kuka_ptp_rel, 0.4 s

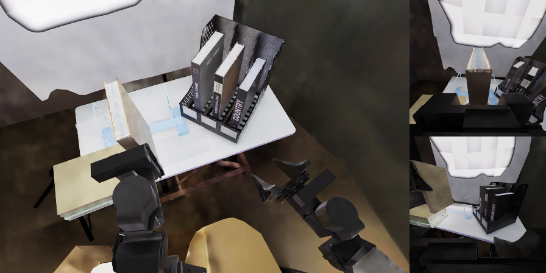R joints 42 79 32 42 -3 0, 304 40 165, 70 71 -8, 72 -70 0, 74. L joints 14 39 41 -14 -15 -8, 262 358 253, 85 49 -19, 51 -85 8, 27. Camera 93 168 744, 44 8 -90, 19 -98 0

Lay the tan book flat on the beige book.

L: PTP_REL {A1 34.49, A2 4.60, A3 6.56, A4 -6.56, A5 32.76, A6 -9.61}
L: GRIP(0.0)
